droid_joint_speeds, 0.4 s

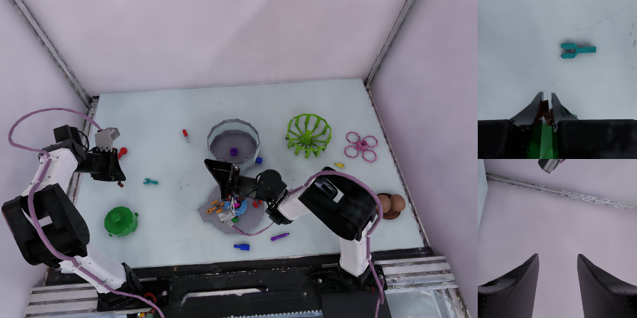R joints 45 112 39 80 -30 -104, 306 73 189, 26 96 10, -31 -1 95, 36. L joints 19 102 72 -45 27 32, 350 366 82, 37 -37 -85, -32 -91 26, 5. Camera -91 5 923, 49 -2 -87, -7 -100 -1

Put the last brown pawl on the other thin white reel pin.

[0.00, 0.01, 0.00, 0.01, 0.00, 0.00, 0.57, -0.15, 0.13, 0.25, -0.33, 0.33, -0.21, 1.00]
